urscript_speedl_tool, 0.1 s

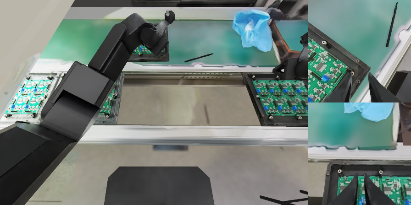R 454 380 357, -1 76 65, 100 1 0, 10. L 36 375 467, 49 78 40, 59 4 -80, 27. Base. Camera 431, 0 86 50, 100 0 0

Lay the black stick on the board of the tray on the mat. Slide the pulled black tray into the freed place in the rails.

speedl(in_tool([-0.041, 0.135, -0.025, 0.00, 0.00, 0.00]), a=5) # right
rq_move(228) # right
speedl(in_tool([0.074, 0.073, 0.060, -0.18, 0.09, 0.20]), a=5) # left
rq_move(184) # left
set_base([0.000, 0.000, 0.00])
